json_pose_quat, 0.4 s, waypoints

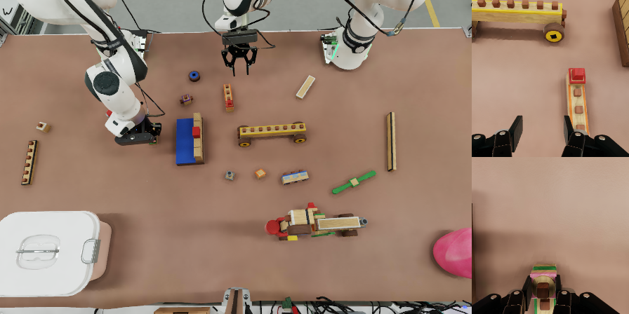R 409 -337 38, 0 -1 -100, 12 -99 1, 31. L 155 31 116, 50 6 -86, 11 -99 -1, 53. Camera 830 28 933, -35 -2 -94, 0 100 -2
{"right": {"position": [0.409, -0.337, 0.038], "rotation": [0.003, 0.998, 0.060, 0.000], "gripper": 0.031}, "left": {"position": [0.155, 0.031, 0.116], "rotation": [0.018, -0.964, -0.053, -0.262], "gripper": 0.053}}

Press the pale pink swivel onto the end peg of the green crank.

{"right": {"position": [0.408, -0.336, 0.037], "rotation": [-0.001, 0.998, 0.060, 0.005], "gripper": 0.000}, "left": {"gripper": 0.052}}
